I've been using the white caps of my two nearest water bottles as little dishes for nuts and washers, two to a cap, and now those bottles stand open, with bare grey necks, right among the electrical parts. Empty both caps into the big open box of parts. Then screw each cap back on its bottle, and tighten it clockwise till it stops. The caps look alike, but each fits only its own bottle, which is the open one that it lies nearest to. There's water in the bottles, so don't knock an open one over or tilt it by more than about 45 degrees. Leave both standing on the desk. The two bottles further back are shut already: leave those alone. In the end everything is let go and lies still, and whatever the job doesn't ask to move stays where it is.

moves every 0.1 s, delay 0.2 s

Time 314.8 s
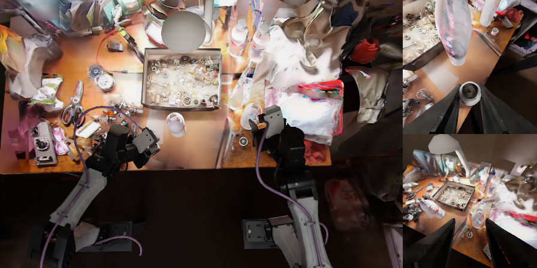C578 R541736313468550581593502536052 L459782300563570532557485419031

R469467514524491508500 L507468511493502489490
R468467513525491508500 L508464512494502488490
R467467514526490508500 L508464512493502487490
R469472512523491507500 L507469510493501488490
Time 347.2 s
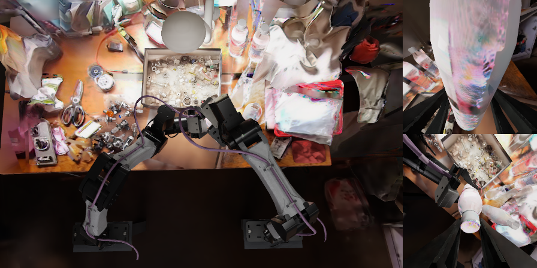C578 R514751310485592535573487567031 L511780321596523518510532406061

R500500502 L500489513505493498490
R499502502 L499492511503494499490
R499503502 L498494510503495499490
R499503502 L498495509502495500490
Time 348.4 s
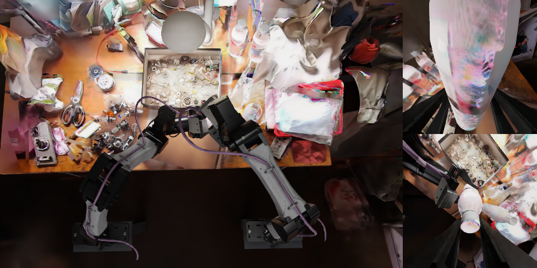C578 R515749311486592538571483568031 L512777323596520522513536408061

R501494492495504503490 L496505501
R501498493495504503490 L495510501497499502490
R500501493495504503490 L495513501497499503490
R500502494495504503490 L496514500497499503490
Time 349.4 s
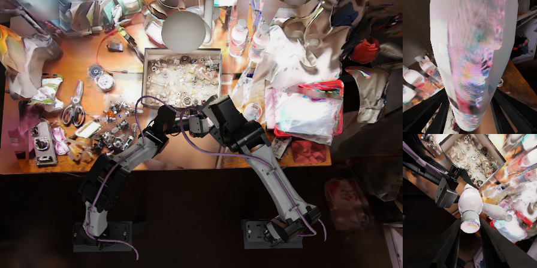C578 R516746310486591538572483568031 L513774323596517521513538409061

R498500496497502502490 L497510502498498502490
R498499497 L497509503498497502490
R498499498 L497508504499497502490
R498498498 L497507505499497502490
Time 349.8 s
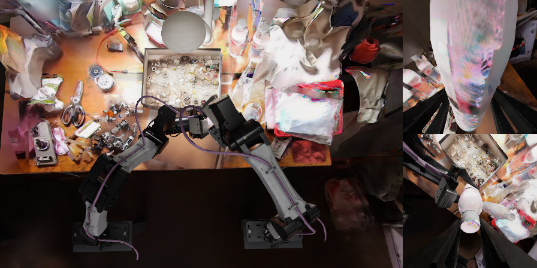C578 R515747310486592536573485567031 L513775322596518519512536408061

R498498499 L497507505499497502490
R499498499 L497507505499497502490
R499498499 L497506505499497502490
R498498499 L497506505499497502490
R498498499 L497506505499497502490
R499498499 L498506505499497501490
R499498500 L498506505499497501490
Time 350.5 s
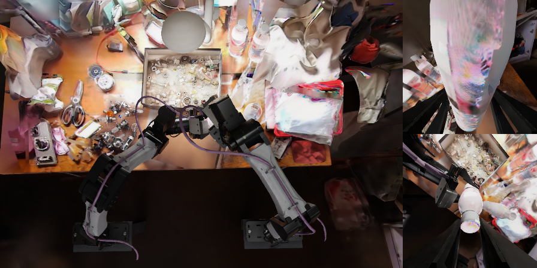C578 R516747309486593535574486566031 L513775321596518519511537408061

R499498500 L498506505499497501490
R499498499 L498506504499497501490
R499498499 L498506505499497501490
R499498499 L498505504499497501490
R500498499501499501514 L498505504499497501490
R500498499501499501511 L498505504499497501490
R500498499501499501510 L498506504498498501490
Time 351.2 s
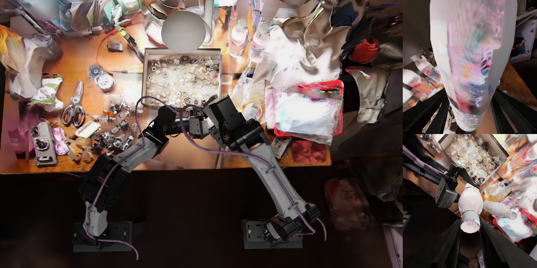C578 R516747309486593535574487566031 L513775322596518519511537408061

R501499500503494496500 L501505495495503500490
R501499499504491494500 L502505491493506499490
R502499499504491494500 L502505490493506499490
R503496497503492494500 L502505490493506499490
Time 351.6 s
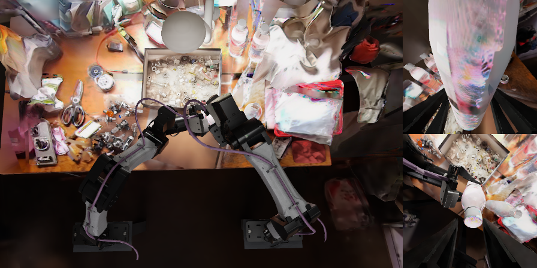C578 R515747309483593534580493560042 L511775325594519528517543411061

R504494495502494495500 L503505490493506499490
R506489494501497496500 L502505491494505500490
R506484493501499497500 L502504493496504500490
R506489501505503498509 L492504494495504498490
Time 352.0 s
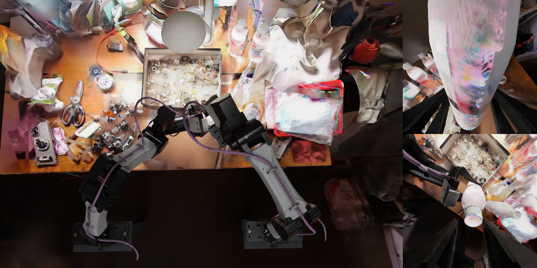C578 R515746309483593534578492562042 L511775324595519525516539409061

R507497515510508499509 L485501491495506496490
R511513528514513500506 L477496484494508493490
R511524537517516500500 L471491480494510490490
R510522541519516500500 L477482478497511489490
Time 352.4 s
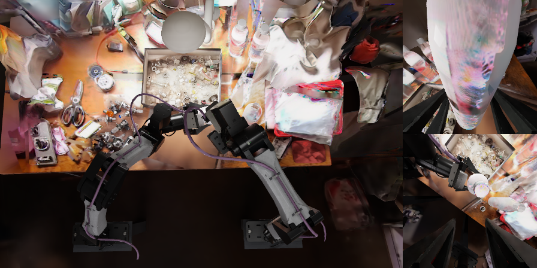C578 R515745303481593531579496561051 L503783327593525528522524405061

R511519544521517501500 L478471477500512487490
R513518543523517503500 L478463476502513486490
R516518539523517502500 L477460474503513486490
R518520535523518503500 L476462475505512486490
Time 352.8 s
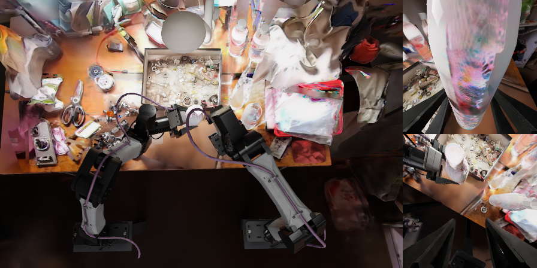C578 R517756304484592536585495552051 L492789327593526527526506404061

R520521535525520503500 L477465475506512487490
R521519533523519503500 L483469474507513488490
R523517530523519503500 L493476477510512490490
R524515529524519504500 L502481481514512492490
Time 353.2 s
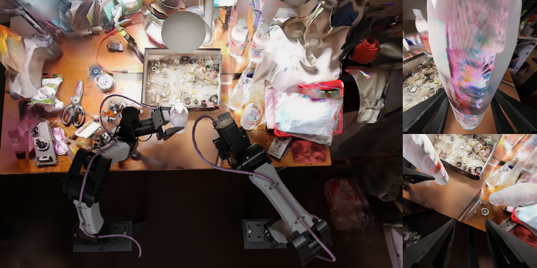C578 R521769303486588545592494540051 L480788325594520527529493404061

R526516525524519504500 L507486483516511494490
R529516522523519504500 L510498483514511496490
R529514520524520504500 L510508483511510497490
R530512519523520504500 L511511483509510498490
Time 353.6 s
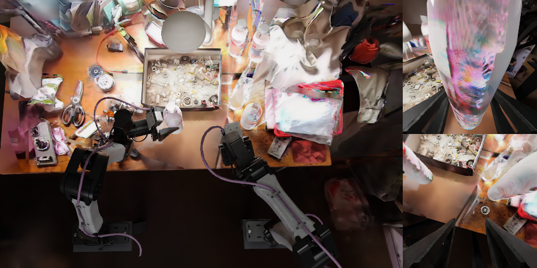C578 R526782301488583554596497526051 L476788325595514527528493404061

R530513518523519505500 L511509483509510498490
R528511520523518505500 L511504483510510498490
R526508521523517504500 L511500483511510498490
R520497524521514502500 L511496483511510498490
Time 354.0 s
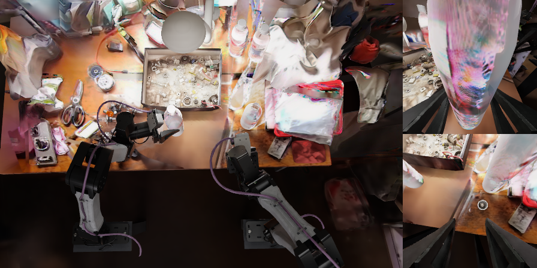C578 R532792297490579561599500515051 L476794324595515526528490405061

R516493528519511500500 L511498483510510498490
R515492530516510499500 L511499483509510499490
R516499527513509497500 L510500483508510499490
R517503522510509496500 L510501483507510500490
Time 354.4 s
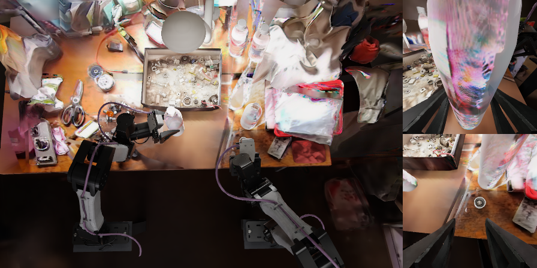C578 R535798297490573568599505509051 L476795324596513526527492404061

R516501520510508495500 L510501483506510500490
R516499520510508495500 L510502483506509500490
R517499520510508495500 L510503483506509500490
R518500519509508495500 L510503483506509500490
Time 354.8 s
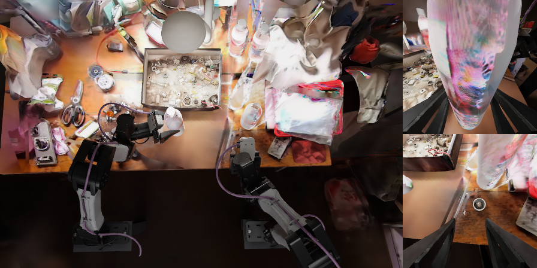C578 R535801299491572568600505507051 L476795324596513526527493404061

R518501518509507495500 L510504484505509500490
R516498518509507495500 L510504484505509500490
R515495517509506495500 L510504484505509500490
R514493516509506495500 L510504484504509500490
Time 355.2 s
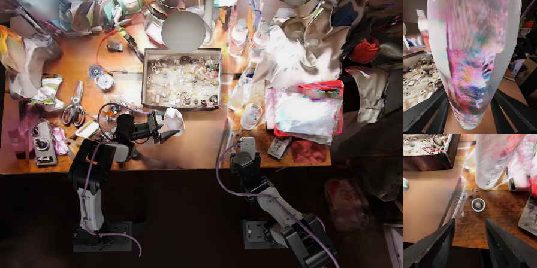C578 R536804300492572569600505506051 L476795324596512526527494404061

R514492516509506495500 L510504484504509501490
R515493515509506494500 L508504486503508501490
R515493515508506494500 L507504487502506501490
R514493513508506495500 L506504490500505501490
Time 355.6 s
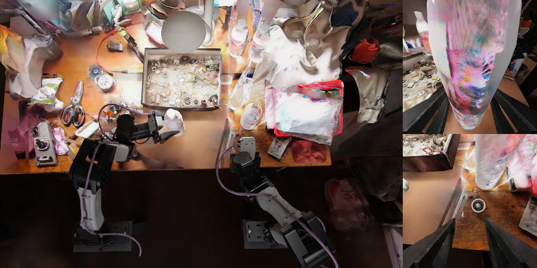C578 R536804300492572569600506506051 L477795323596511524525497403061

R511492511507504496500 L504504492499503500490
R507493509506503497500 L502504495
R504495506504502498500 L500504498
R502497503 L499503499
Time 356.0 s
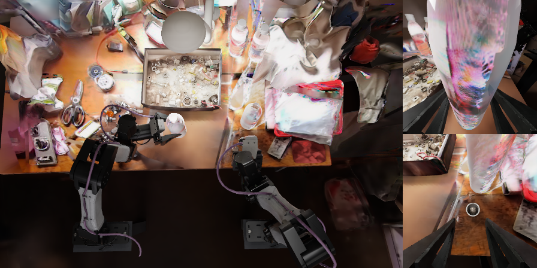C578 R539803303497569573600502502051 L478795321598510519520500402061

L499503499
L499503499
L499503499
L499503499
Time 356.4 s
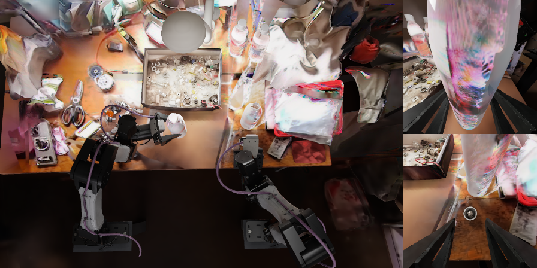C578 R540802304499566575600500501051 L478795321598510519519500402061

L500503499
L500503499
L499503499
L499503500
L500503500
L500503500
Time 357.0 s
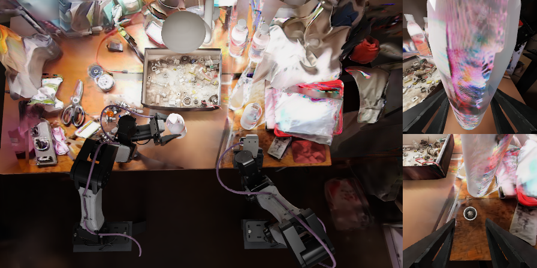C578 R540802304499566575600500501051 L478795321598510519519500402061

L500503500
L500503500
L500503500
L500502500
L500502500
R497501505502499501500 L500502500499500501529
R496501511504499502500 L500502500499500501529
R495507517504498501500 L500502500499500501525
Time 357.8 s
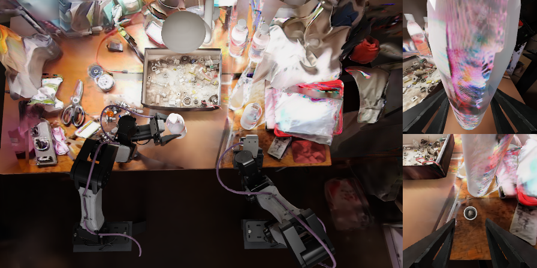C578 R540802304499567575600500501051 L478795320598510519519499402062

R497512521504498501500 L499491505505499499500
R497515519503498500500 L493484506508500498500
R497514518504499500500 L488484503508500498500
R496510516504499500500 L480483499508501498500
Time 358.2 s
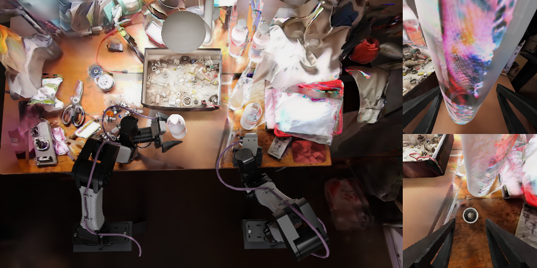C578 R540807306499567574600500501051 L479800318597514517519491402088

R496508516504499501500 L471482496507501498500
R497505515504499501500 L466475496509502498500
R497503514504499501500 L468470496509502498500
R496502512504499501500 L473470496509503498500
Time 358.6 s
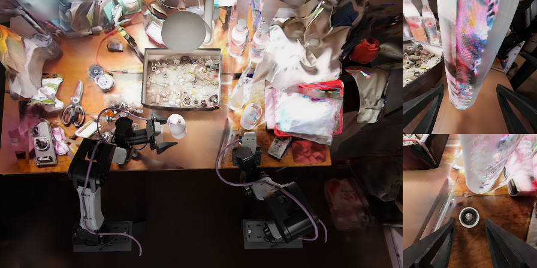C578 R540813308499569573600499502051 L472801317597515518520488403088

R496499512504499501500 L479472496509503499500
R496497511504500501500 L484475497508503499500
R497496510503500500500 L487476497508503499500
R497496509503500500500 L489478498508502499500
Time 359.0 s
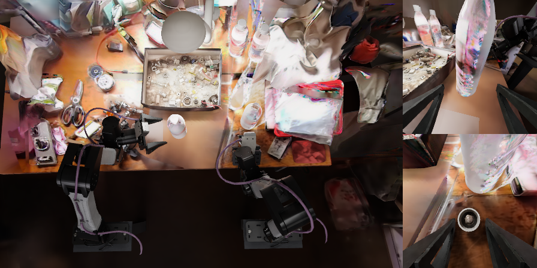C578 R540815309499568573600499502051 L464796317597513519521490403088

R497497508 L490479498508502499500
R498498507 L490480499508501499500
R498498506 L490479500508501499500
R499497505 L490479500508501499500
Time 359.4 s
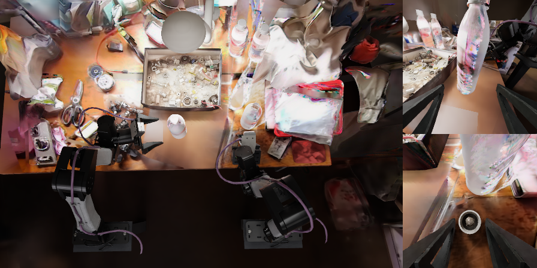C578 R540815310499568574600500502051 L461793316597513519520491402088

R500498503 L491480500508501500500
L494482500508502500500
L496484500507502500500
L497486500507502499500
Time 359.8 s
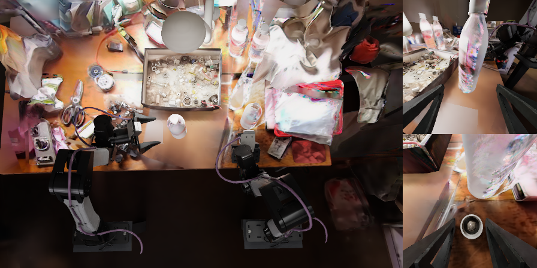C578 R539814311498566575600500502051 L459792316597513519521492403088

L497485501508501499500
L497484502508501499500
L497485502508501499500
L499488502507501499500
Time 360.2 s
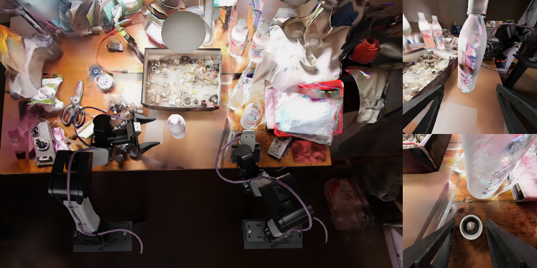C578 R539814311499566575600500502051 L459791316597513519520491402088

L500494501504501500500
L500498501
hold
hold
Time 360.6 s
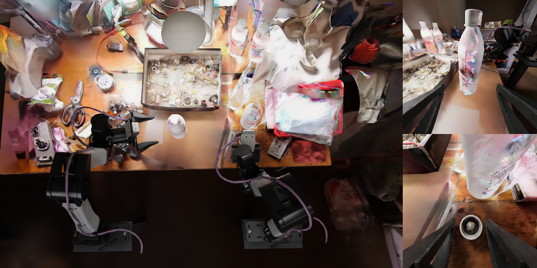C578 R539814311499566575600500502051 L458788316598511518519497402088

hold
hold
hold
hold
